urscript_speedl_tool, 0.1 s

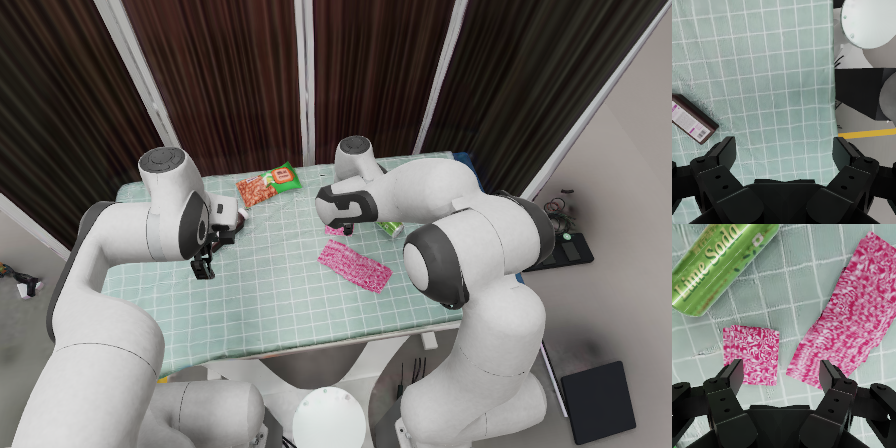R 50 1020 642, -1 100 1, -5 1 -100, 68. L -264 825 420, 0 100 -1, 6 -1 -100, 85. Camera 1126, 1 85 53, 100 -2 0

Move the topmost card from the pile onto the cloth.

speedl(in_tool([-0.031, -0.031, 0.087, 0.00, 0.00, 0.00]), a=5) # right
rq_move(51) # right
speedl(in_tool([0.000, 0.000, 0.000, 0.00, 0.00, 0.00]), a=5) # left
rq_move(0) # left
